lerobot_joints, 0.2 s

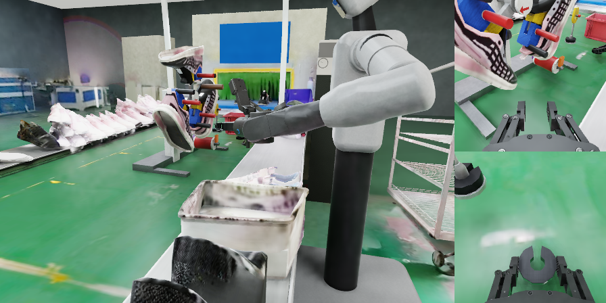R joints -7 41 -6 -102 52 30 -23, 505 -382 12, 83 -10 -55, -13 -99 0, 46. L joints 15 73 11 -109 -61 -13 -27, 433 203 164, 64 -75 -14, -76 -65 0, 27. Camera 146 1144 328, 27 -93 -25, -96 -28 1
{"right_j1.pos": -6.7, "right_j2.pos": 41.4, "right_j3.pos": -5.8, "right_j4.pos": -102.3, "right_j5.pos": 51.8, "right_j6.pos": 29.6, "right_j7.pos": -22.5, "right_grip.pos": 63, "left_j1.pos": 15.1, "left_j2.pos": 73.2, "left_j3.pos": 11.5, "left_j4.pos": -108.5, "left_j5.pos": -61.2, "left_j6.pos": -12.8, "left_j7.pos": -27.2, "left_grip.pos": 37}

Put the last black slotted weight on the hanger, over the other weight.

{"right_j1.pos": -1.4, "right_j2.pos": 37.9, "right_j3.pos": -6.8, "right_j4.pos": -108.0, "right_j5.pos": 53.4, "right_j6.pos": 36.5, "right_j7.pos": -30.7, "right_grip.pos": 2, "left_j1.pos": 15.1, "left_j2.pos": 73.2, "left_j3.pos": 11.5, "left_j4.pos": -108.5, "left_j5.pos": -61.2, "left_j6.pos": -12.8, "left_j7.pos": -27.2, "left_grip.pos": 37}
